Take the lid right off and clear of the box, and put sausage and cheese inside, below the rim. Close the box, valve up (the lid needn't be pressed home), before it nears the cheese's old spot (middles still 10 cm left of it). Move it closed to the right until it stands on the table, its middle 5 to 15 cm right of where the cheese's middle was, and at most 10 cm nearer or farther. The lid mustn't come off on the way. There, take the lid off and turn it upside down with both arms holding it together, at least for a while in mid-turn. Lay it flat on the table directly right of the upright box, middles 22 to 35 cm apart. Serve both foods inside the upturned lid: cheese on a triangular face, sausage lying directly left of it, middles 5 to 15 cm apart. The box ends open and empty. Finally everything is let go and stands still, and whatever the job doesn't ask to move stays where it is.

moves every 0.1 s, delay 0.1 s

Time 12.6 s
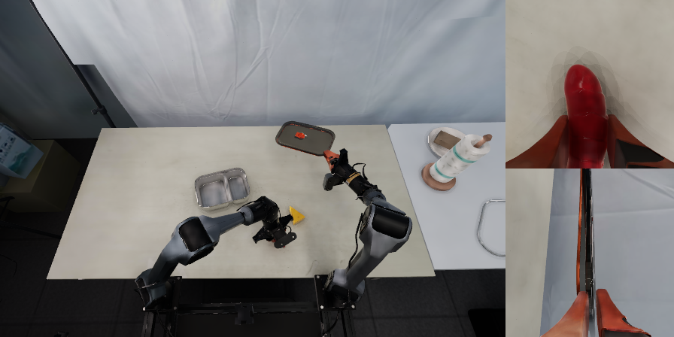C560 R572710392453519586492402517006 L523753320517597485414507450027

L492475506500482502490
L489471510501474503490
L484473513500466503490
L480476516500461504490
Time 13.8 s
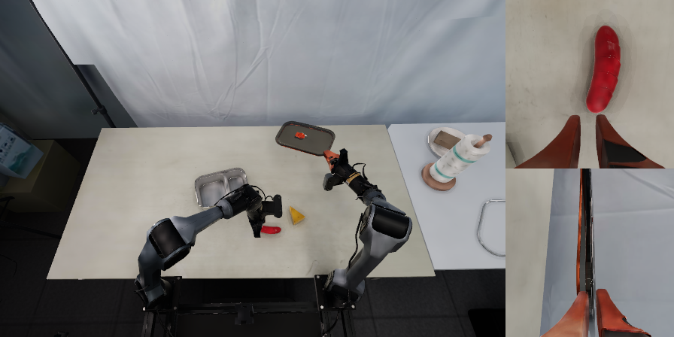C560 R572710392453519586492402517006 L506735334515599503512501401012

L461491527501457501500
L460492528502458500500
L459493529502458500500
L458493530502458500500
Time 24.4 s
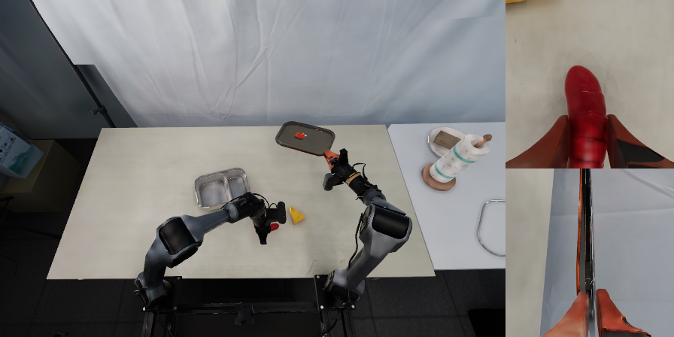C560 R572710392453519586492402517006 L513744329524597498512495401027

L464475529500457503490
L460478530500456503490
L456482531500456503490
L453485532501456502490
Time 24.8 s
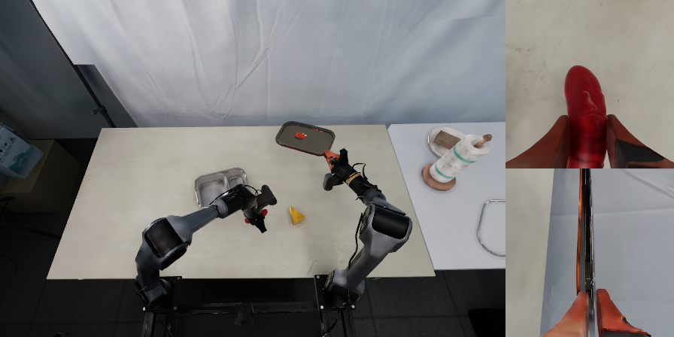C560 R572710392453519586492402517006 L502737338519598507556495417027

L451488533501456502490
L449489534502456502490
L447491536503456502490
L445492536503456502490
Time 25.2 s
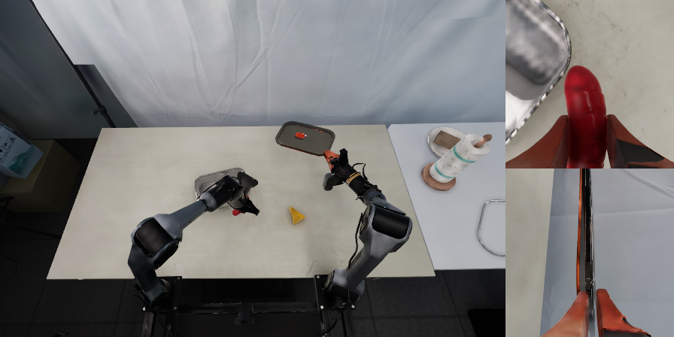C560 R572710392453519586492402517006 L488734349511598516588498453027

L444494537504456501490
L442495538504456501490
L445496537505459501490
L449497534505463501490
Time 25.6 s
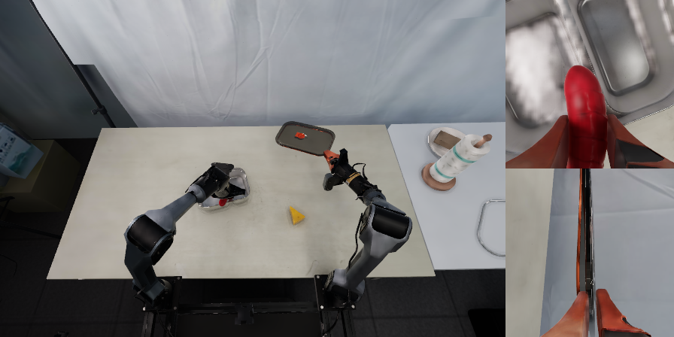C560 R572710392453519586492402517006 L470733360500598522600500500027

L463498527505473501490
L473498521504481501490
L485498513503490501490
L492497508502495500490
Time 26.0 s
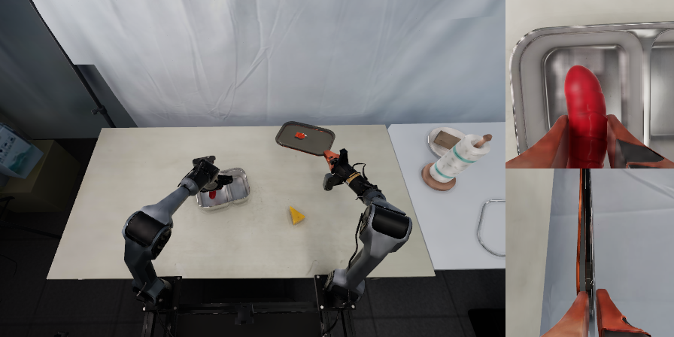C560 R572710392453519586492402517006 L461733366494597524597500524027

L495497506502497500490
L496497505
L497497505
L496498504
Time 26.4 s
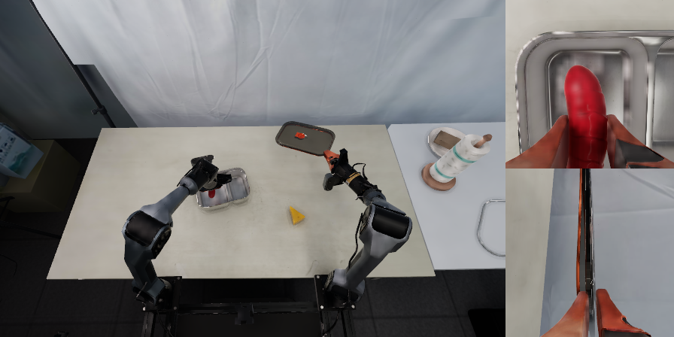C560 R572710392453519586492402517006 L460733367494597524597500525027

L496498504
L497497505
L496497505
L496498505
L496498504
L496498504
L497498504
L497498504
L497502504
L497506504
L497516504
L496526504
L496534503
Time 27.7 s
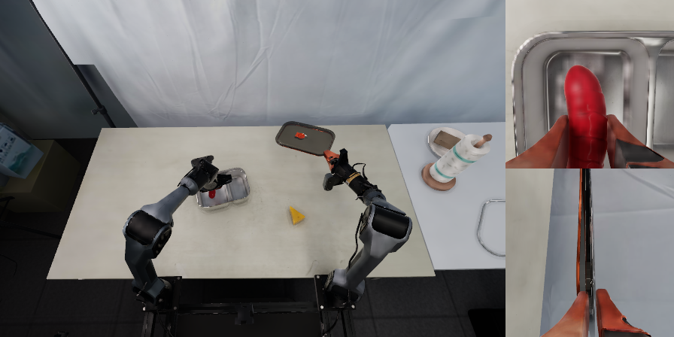C560 R572710392453519586492402517006 L460737367494597524597500526027

L497537503
L497533504
L498528504
L498520504
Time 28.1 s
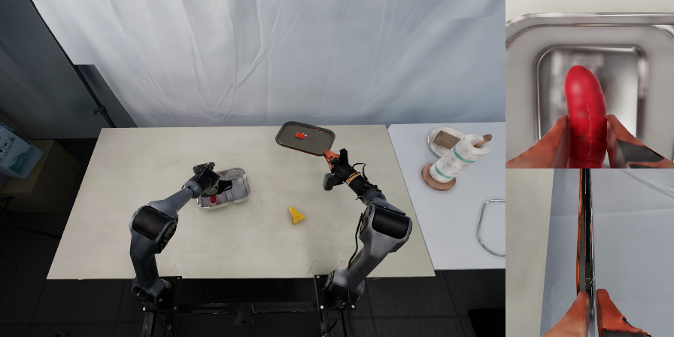C560 R572710392453519586492402517006 L460748367493597524597500526027

L498515504
L497510503
L497507503
L498504502501500501516
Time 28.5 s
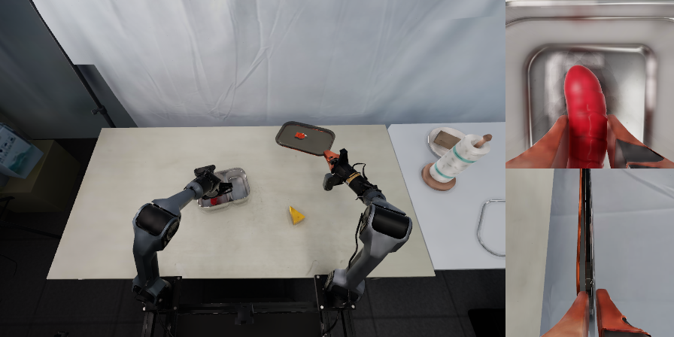C560 R572710392453519586492402517006 L460752367494597524596500526027

L498502502501500501516
L497501502501500501511
L497501502
L498501502
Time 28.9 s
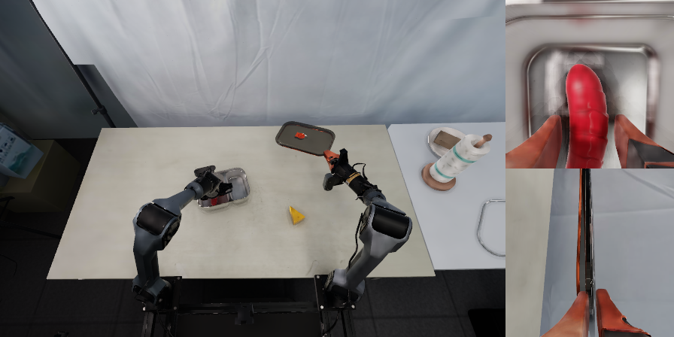C560 R572710392453519586492402517006 L459752367493597524597500526041

L498501502
L498498502
L498495502
L498484502
L498474503
L501459503502502500500
L504450503503504499500
L516450499503511499500
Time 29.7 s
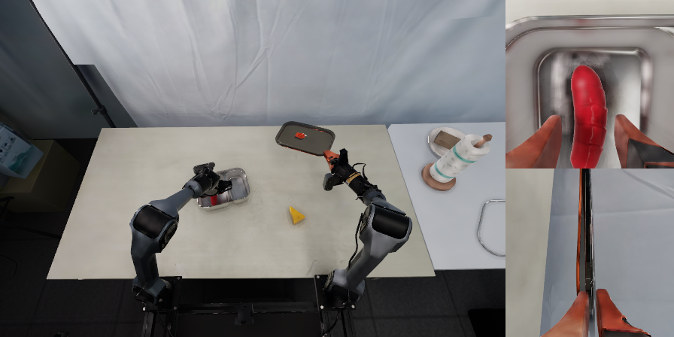C560 R572710392453519586492402517006 L460743367493597525597501525041

L527454495503517499500
L543465489503525498500
L555473485503530498500
L562480482503531498540
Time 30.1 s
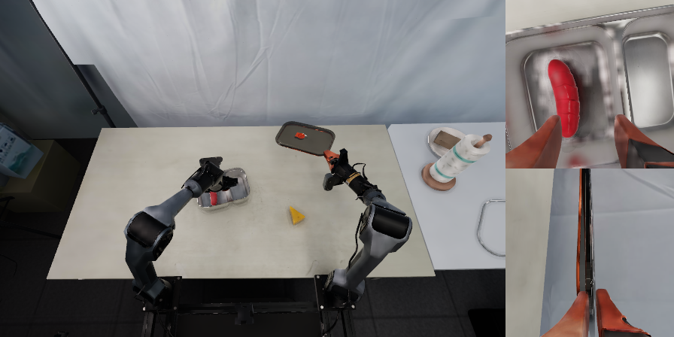C560 R572710392453519586492402517006 L471732364501596526600499501041

L565484480503531498540
L565489480503530498532
L564494480503529498512
L564499479503528498500
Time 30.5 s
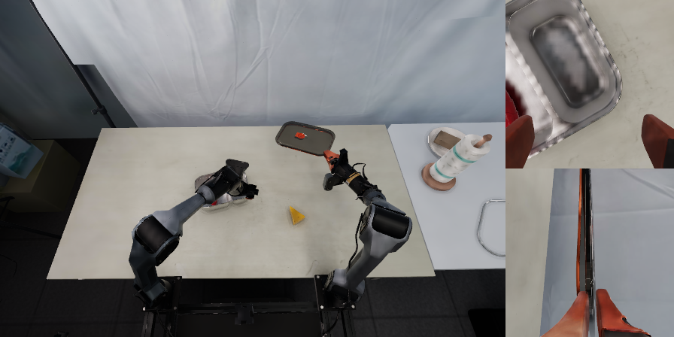C560 R572710392453519586492402517006 L493728357512596526594497467087

L565501479504527497500
L567503481505527497500
L568505482506527496500
L567509484506527496500
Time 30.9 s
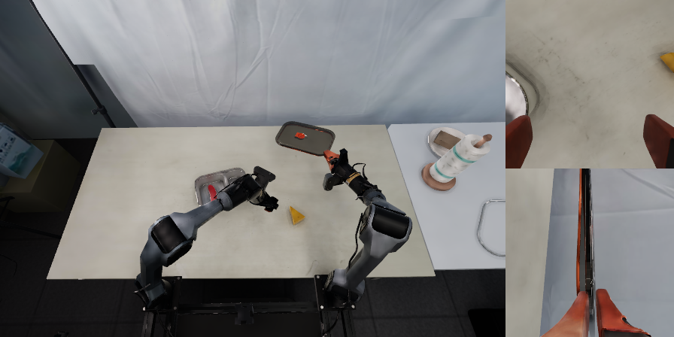C560 R572710392453519586492402517006 L514730349522595523579496439087

L567512485506528496500
L559516490506526496500
L552519493505524497500
L537516498504518498500
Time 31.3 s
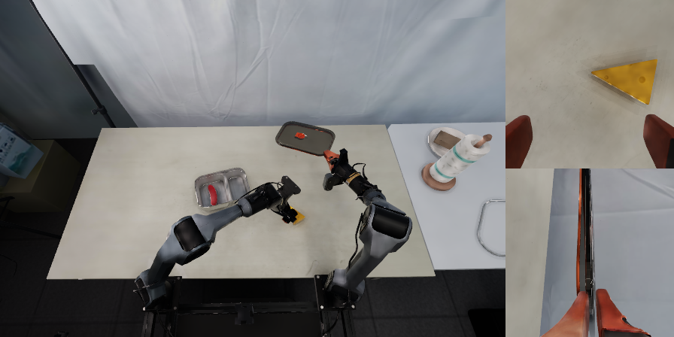C560 R572710392453519586492402517006 L533737343530594518558497418087

L526511501504512498500
L515504502503506498500
L509498503503503497500
L507495504502501497500
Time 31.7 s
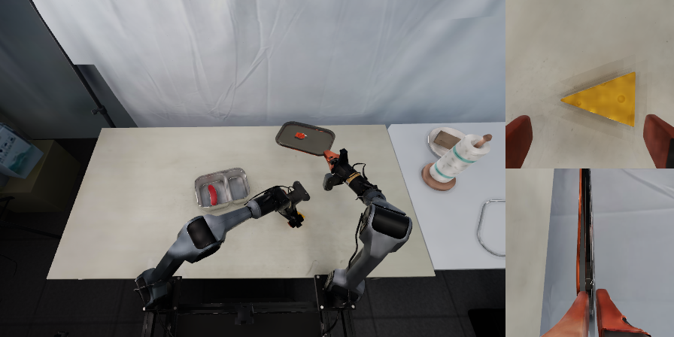C560 R572710392453519586492402517006 L538742343531594516549499413087

L506494504502501497500
L505495503
L504496504
L504495504
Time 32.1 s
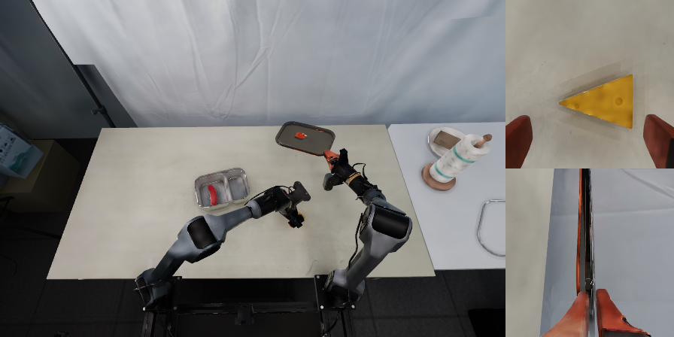C560 R572710392453519586492402517006 L539741343532593516548498412087

L504495504
L504495504
L504495504
L504495504
L504495504
L504495504
L503496503
L502497503
L501498502
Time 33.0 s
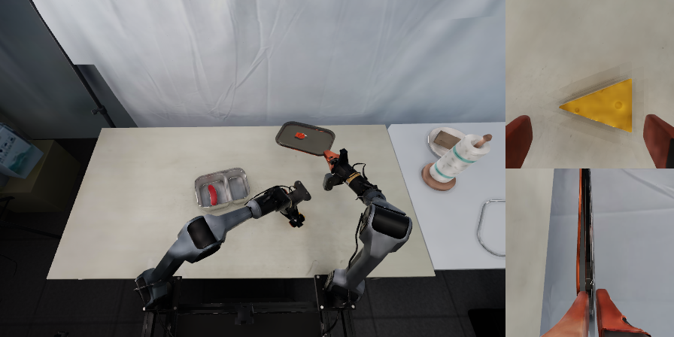C560 R572710392453519586492402517006 L540741343534593517548498412087

hold
hold
L501498501
hold
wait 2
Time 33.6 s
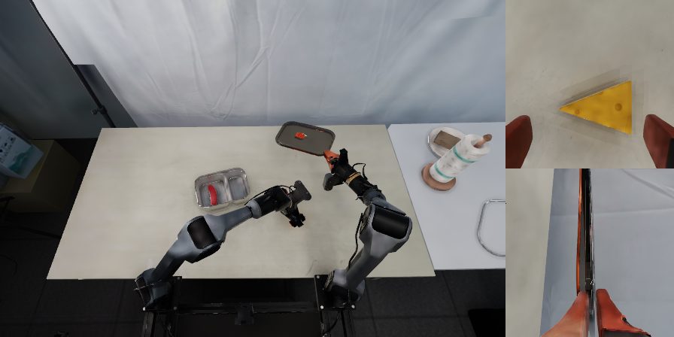C560 R572710392453519586492402517006 L540741343534593517548498412087

hold
L501505499
L503510498
L505519497500499501500
L507528496
L506530497
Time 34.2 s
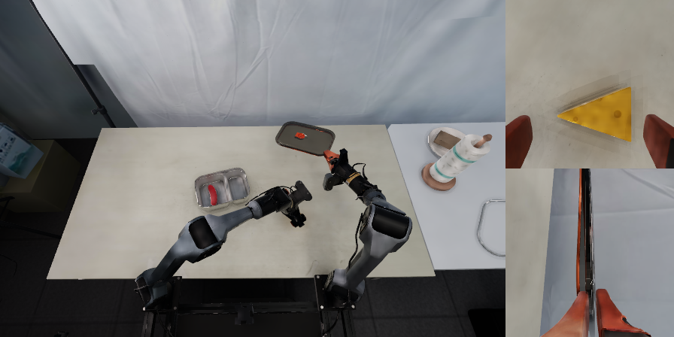C560 R572710392453519586492402517006 L542744343535592517548498412087

L506526500
L504516502
L504510503
L502505501
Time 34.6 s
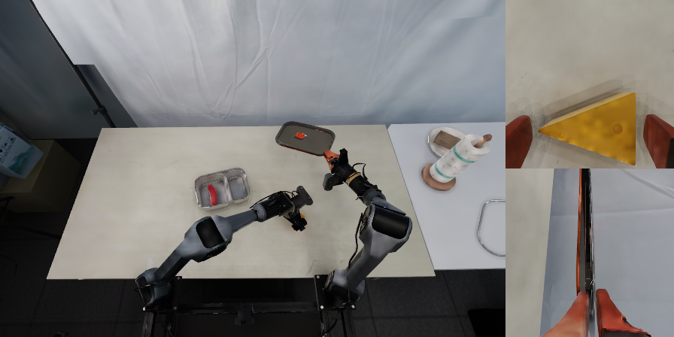C560 R572710392453519586492402517006 L543751343534593517548498412087

L501503501
L500502500500499500463
L500502500500499500463
L500502500500499500477
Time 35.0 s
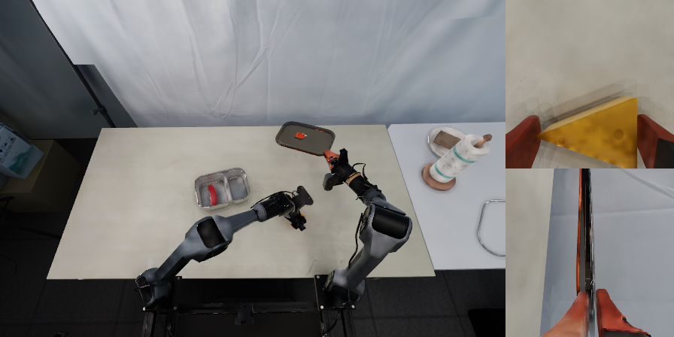C560 R572710392453519586492402517006 L544751343534592517548498412065

L499502500500499500485
L499502500500499501486
L499503500500499501486
L498500499
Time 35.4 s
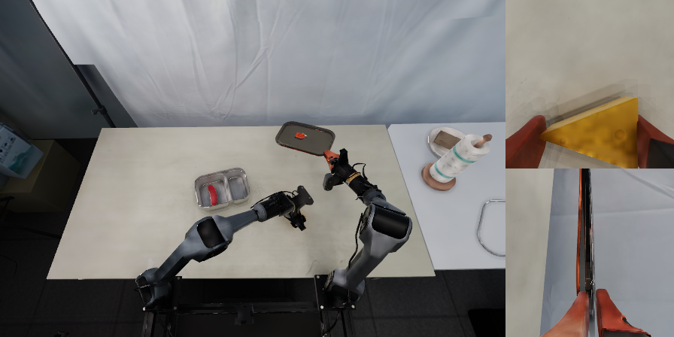C560 R572710392453519586492402517006 L544751343534592517548498412064

L498496499
L495487501500502501490
L491477503500504501490
L479466509501509501490
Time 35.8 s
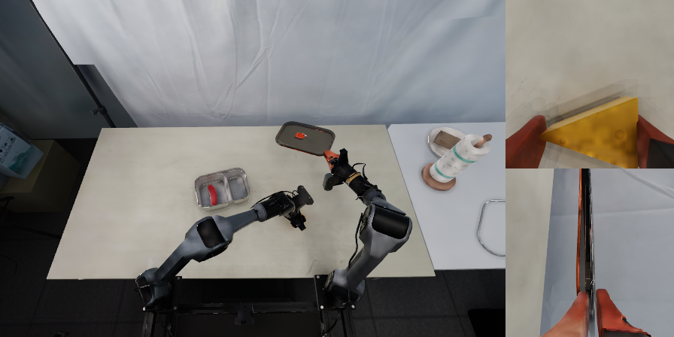C560 R572710392453519586492402517006 L543750343534593517546499411064

L469458516501512501490
L454461524500514501490
L444470526499514502490
L438481527498512503490
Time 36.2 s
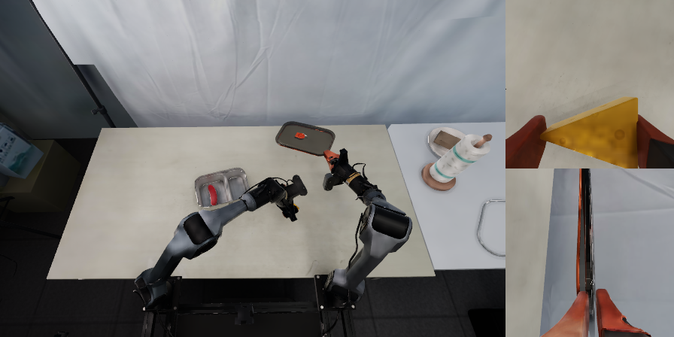C560 R572710392453519586492402517006 L533736351537592513533500406064

L436487527498509503490
L436491526497506502490
L436494526497505502490
L436497526497503501490
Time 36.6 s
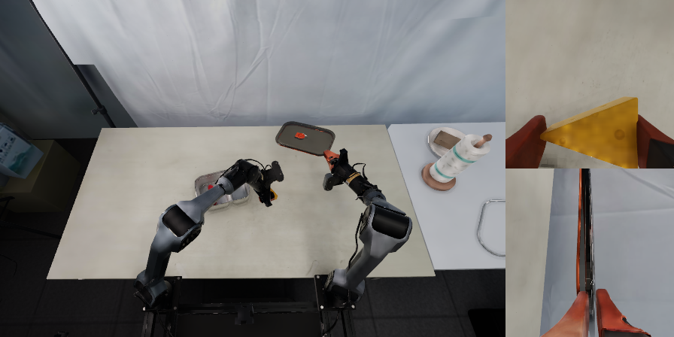C560 R572710392453519586492402517006 L512731362537592509526500403064

L436499526497502500490
L441500523498500499490
L447501520
L462501512
